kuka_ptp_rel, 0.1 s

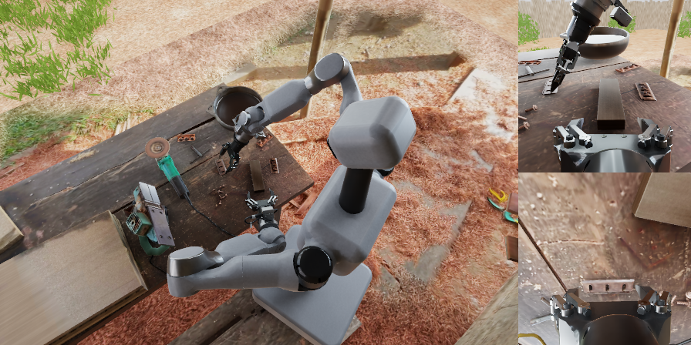R joints -124 -56 68 95 -79 20 11, 560 -71 16, 31 44 -84, -82 57 0, 87. L joints 152 53 -68 -135 -69 -22 -55, 349 -54 23, 63 -67 -40, -73 -68 0, 87. Camera 2 469 1228, 28 -43 -86, -83 -56 1

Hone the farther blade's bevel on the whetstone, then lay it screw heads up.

R: PTP_REL {A1 -0.17, A2 -0.10, A3 0.03, A4 -0.04, A5 0.02, A6 -0.09, A7 -0.16}
R: GRIP(87.8)
L: PTP_REL {A1 -0.26, A2 0.91, A3 0.31, A4 0.35, A5 -0.40, A6 -0.58, A7 -0.27}
L: GRIP(87.8)
